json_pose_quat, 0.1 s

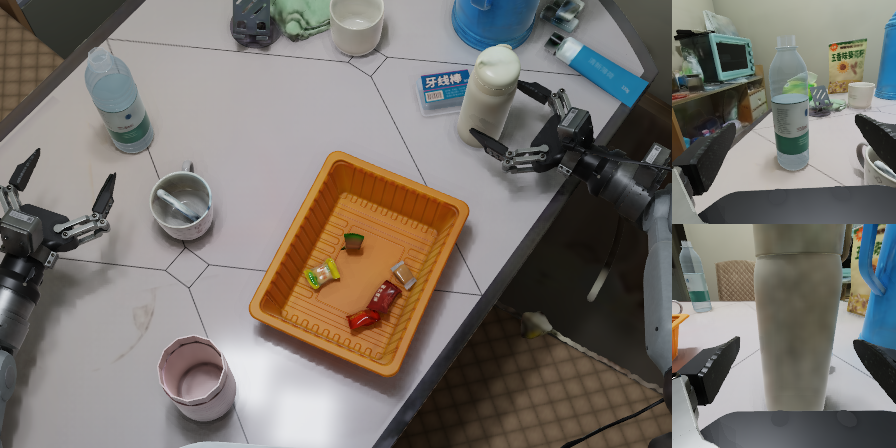R 680 -188 77, 53 85 -5, 85 -53 -1, 100. L 522 342 129, 97 -24 -1, -24 -97 0, 100. Camera 46 -29 1132, 38 3 -92, 9 -100 0
{"right": {"position": [0.680, -0.188, 0.077], "rotation": [0.335, -0.637, -0.349, -0.600], "gripper": 0.100}, "left": {"position": [0.522, 0.342, 0.129], "rotation": [0.088, 0.704, -0.086, 0.700], "gripper": 0.100}}

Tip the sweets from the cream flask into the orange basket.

{"right": {"position": [0.654, -0.228, 0.089], "rotation": [0.334, -0.636, -0.350, -0.600]}, "left": {"rotation": [0.088, 0.703, -0.086, 0.700]}}
